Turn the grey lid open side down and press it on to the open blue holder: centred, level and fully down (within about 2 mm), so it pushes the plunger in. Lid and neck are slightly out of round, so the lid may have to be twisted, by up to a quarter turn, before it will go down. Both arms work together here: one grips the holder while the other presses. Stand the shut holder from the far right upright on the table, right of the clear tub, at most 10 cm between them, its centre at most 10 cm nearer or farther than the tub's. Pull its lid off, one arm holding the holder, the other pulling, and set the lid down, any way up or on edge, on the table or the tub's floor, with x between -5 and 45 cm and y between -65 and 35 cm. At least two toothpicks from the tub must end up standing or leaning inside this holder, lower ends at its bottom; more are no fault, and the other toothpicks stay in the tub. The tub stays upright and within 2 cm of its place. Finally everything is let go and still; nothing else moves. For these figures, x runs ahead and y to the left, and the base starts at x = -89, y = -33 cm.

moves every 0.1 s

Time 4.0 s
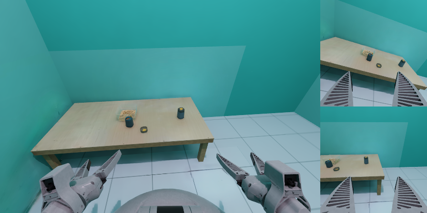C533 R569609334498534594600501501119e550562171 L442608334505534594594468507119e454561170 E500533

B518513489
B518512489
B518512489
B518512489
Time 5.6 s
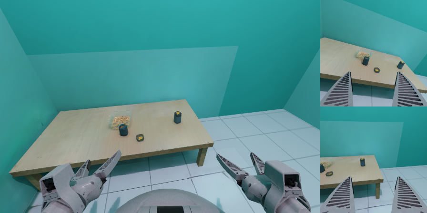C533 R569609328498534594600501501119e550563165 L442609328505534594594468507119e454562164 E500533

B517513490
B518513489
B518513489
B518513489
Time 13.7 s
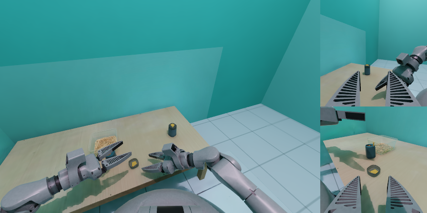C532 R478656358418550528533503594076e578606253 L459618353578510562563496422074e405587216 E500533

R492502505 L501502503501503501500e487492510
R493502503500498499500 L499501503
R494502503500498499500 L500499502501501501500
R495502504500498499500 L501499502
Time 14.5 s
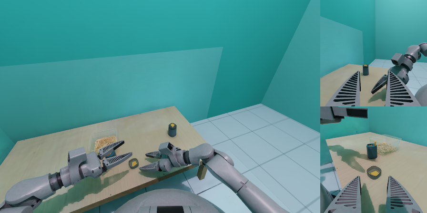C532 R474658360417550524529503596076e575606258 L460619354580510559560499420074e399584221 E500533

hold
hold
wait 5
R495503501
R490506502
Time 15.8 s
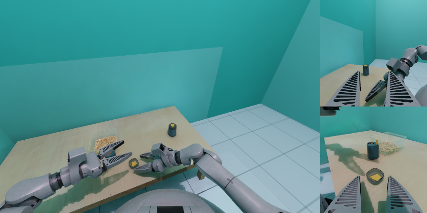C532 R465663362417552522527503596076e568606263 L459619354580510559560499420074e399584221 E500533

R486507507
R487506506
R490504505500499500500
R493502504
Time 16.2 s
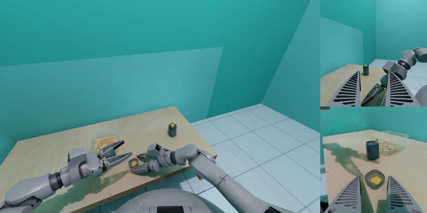C532 R461666364417552521527503596076e565605265 L459619354580510559560499420074e399584221 E500533

R495501504
R495502502
R494503502
R494503503
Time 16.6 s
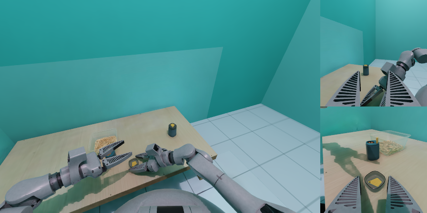C532 R458667364417552521526503597076e563605267 L459619354580510559560499420074e399584221 E500533

R495502503
R496502503
R498501502501501500493
R499500502501501500493
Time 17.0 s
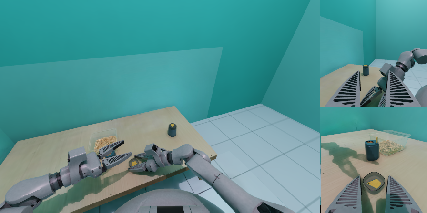C532 R457667365417552522526502596071e561604268 L459619354580510559560499420074e399584221 E500533

R499499500500500500486
R500500500500500500486
R500500500500500500486
R500500500500500500486
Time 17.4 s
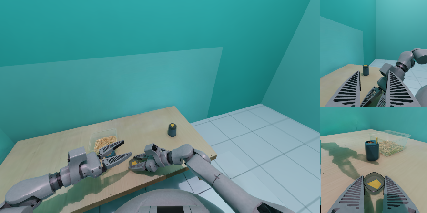C532 R457667365417552522526502596055e561604267 L459619354580510559560499420074e399584221 E500533

R500500500500500500486
R500500500500500500486
R500500500500500500493
R500500500500500500493
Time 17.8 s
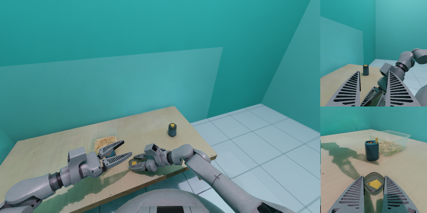C532 R457667365417552522526502596055e561604267 L459619354580510559560499420074e399584221 E500533

R500500500500500500493
hold
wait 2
R500493500
R500486500
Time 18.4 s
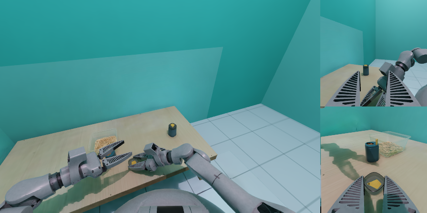C532 R456665365417551522526502596055e562604267 L459619354580510559560499420074e399584221 E500533

R503474500495502503490
R507466501491504506490
R507468500487505509490
R508476498485505510490
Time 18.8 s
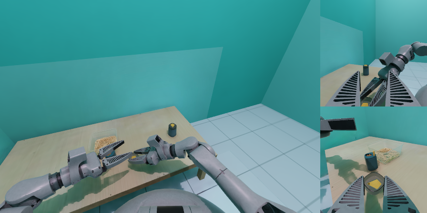C532 R459653365414547519530517594055e562604268 L459619354580510559560499420074e399584221 E500533

R507481498484505511490
R506484499484505511490
R506487499484506511490
R506488499484506511490
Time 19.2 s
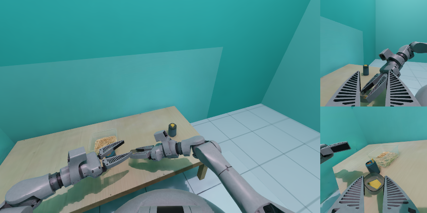C532 R461646365409537517533541585055e560604268 L459619354580510559560499420074e399584221 E500533

R506489498484505511490
R506489498484505510490
R506488499484505510490
R506488498484505511490
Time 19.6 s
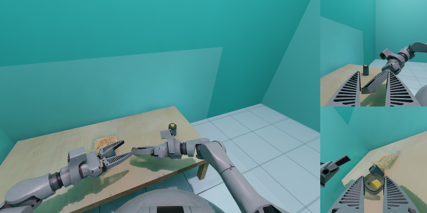C532 R464641365405527517531563571055e558604269 L459619354580510559560499420074e399584221 E500533

R506488499484506511490
R506488498484506511490
R506489498484505511490
R506489499484505511490
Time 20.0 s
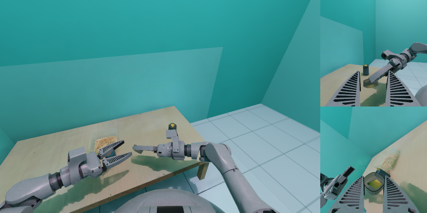C532 R466636365403517520525581553055e555604268 L459619354580510559560499420074e399584221 E500533

R506489500484506511490
R506488499484506511490
R506488498484505511490
R505488498484505511490
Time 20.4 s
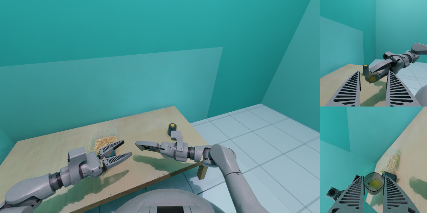C532 R469631366404508525516593532055e551603268 L459619354580510559560499420074e399584221 E500533

R505488499484505511490
R505487498484505512490
R505486498484505512490e491499496
R504486498484505511490e496501493
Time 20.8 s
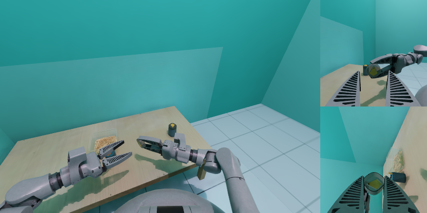C532 R472625366405499532502600510055e547602267 L459619354580510559560499420074e399584221 E500533

R507491498484505510490
R507491498485505511490
R505498498491503506490
R502503498497501501490
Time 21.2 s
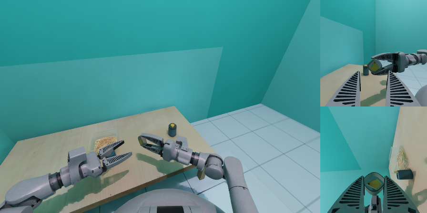C532 R473622365407494537492599494055e547603264 L459619354580510559560499420074e399584221 E500533

hold
R502499500
R502498500
R502498500
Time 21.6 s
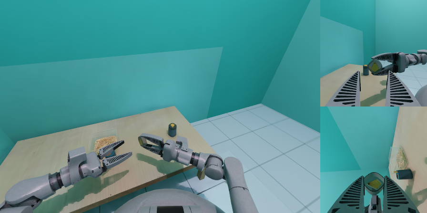C532 R473622365408494538491599494055e546603264 L459619354580510559560499420074e399584221 E500533

hold
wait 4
L505501503
L510502507
L519503513499501501500
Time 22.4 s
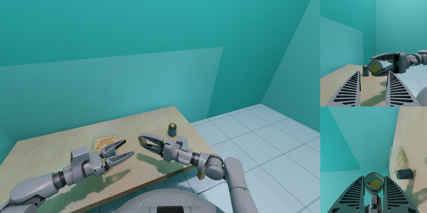C532 R474621365408494538491599494055e546603263 L462619356580510559560498420074e400585222 E500533

L524503516e500505516
L517502512
L513502509500501501500
L514503509
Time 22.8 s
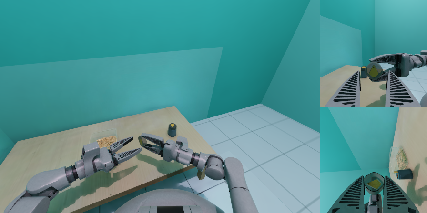C532 R474621365408494538491599494055e546603263 L470620361581510558559499419074e400587227 E500533

L512503509
L509503508
L506503505
L505503504
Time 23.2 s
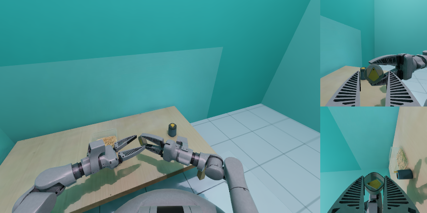C532 R474621365408494538491599494055e546603263 L473620363581510558558499419074e401588229 E500533

L505504504
L505504504
L505504504
L505504504
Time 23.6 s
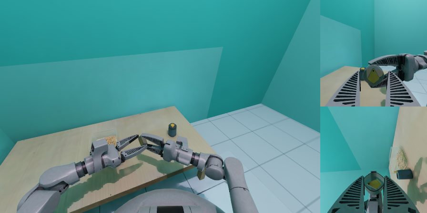C532 R474621365408494538491599494055e546603263 L476620365581510558558499419074e402589231 E500533

L504503504
L502503502499501501493
L501503501499501501493
L500504500499500501486
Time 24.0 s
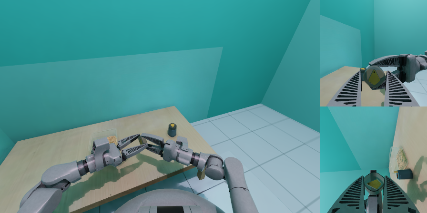C532 R474621365408494538491599494055e546603263 L476620366581510558558499419064e402589232 E500533

L500504499499500500486
L500503499499500500486
L500503499499500500486
L500503499499500500486
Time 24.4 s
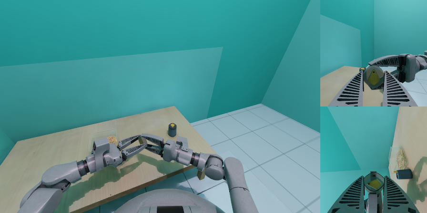C532 R474622365408495538491599493055e546603263 L477620366581511558558499419055e402590232 E500533

L500502500499500500493
L500502500499500500493
L500501500500500500493
hold
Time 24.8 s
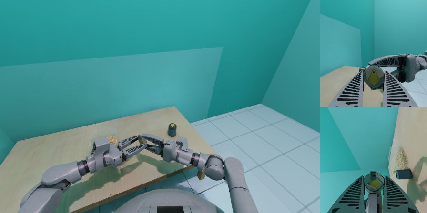C532 R474622365408495538492599493055e546603263 L477620366581511558558498419055e402590232 E500533

hold
hold
R500499500500500501532
R500499500500500501532
R500502500499500500520
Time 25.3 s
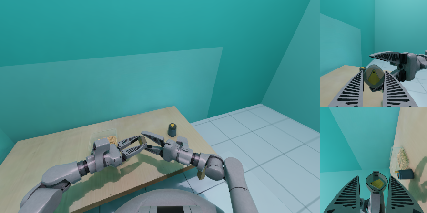C532 R474621365408493538490599494083e547603263 L476621366581511558558498419055e402590232 E500533

R500503500
R500503500
hold
hold
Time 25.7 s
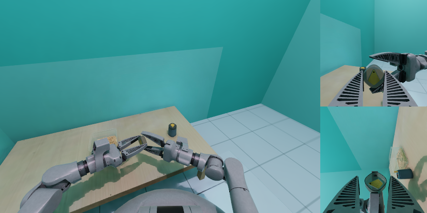C532 R474622365408494538490599493084e547604263 L476621366581511558558498419055e402590232 E500533

R510501496
R520501492
R527506486501499498500
R531508483502499497500
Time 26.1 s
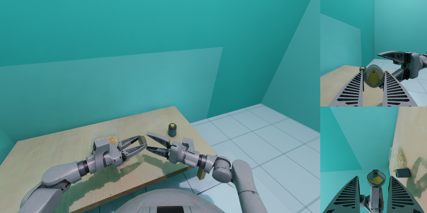C532 R482621362408494538491599494084e554605260 L476621366581511558558498419055e402589232 E500533

R533507484502499497500
R515510487507498493500 L497501500500502504490
R499514491512498489500e531503484 L493502500500504507490
R489515497514498487500e528502487 L487504502500508512490
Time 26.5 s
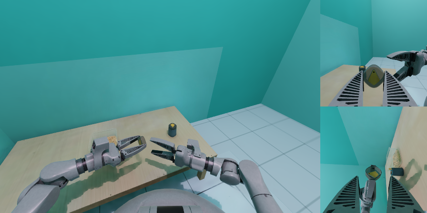C532 R485625358406498535501600506084e564607255 L475621365583516554554502416055e399587235 E500533

R488518501514498487500 L483505503500510515490
R484515502515498487500 L479505506501510517490
R481511503515498488500 L479505505501511517490
R480509503515497488500 L479505505500511517490
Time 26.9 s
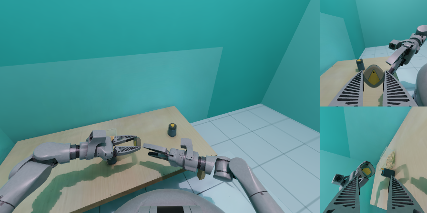C532 R478632358406509532518595526084e568607253 L469624365585535540538513408055e391579245 E500533

R481510503515497488500 L478504506501510517490e480466531
R481509504515498488500 L478503507501510517490e481463531
R480509503515498488500 L477501507501510517490
R480509503515497488500 L477499508502510516490
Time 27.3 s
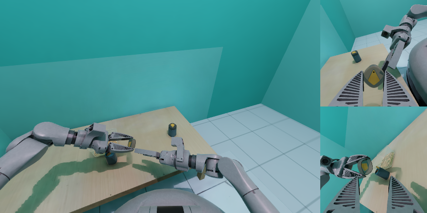C532 R470637358407518531532583546084e569607253 L462627366580554527519520404055e385566257 E500533

R481510504515497488500 L478500507502511516490e492466529
R481510505516498488500 L479500508502511516490e493464529
R480510504516498488500 L475495511503510517490
R480509504515498488500 L476495511503510517490
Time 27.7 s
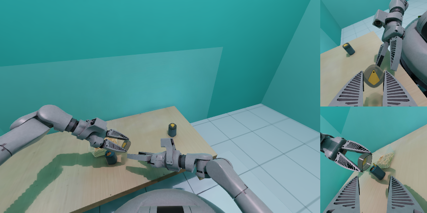C532 R462643359409528532542565564084e568607253 L454630366568572515498522402055e384556268 E500533

R481509505515497488500 L480496509503510516490
R480509504515497488500 L481497509503511515490e500471524
R481509505515498489500 L481498508502511515490e500462527
R480508504515498489500 L475490515504510516490
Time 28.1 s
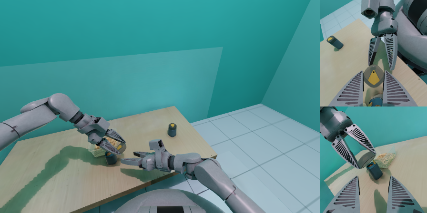C532 R454648360414536535549542577084e567607255 L447634365552585504477519405055e385546278 E500533

R479508505515498488500 L477488517505510516490
R479507505515497488500 L478490515504510516490
R479507505515497489500 L479489515504511516490
R480508505515498489500 L481487516505511515490
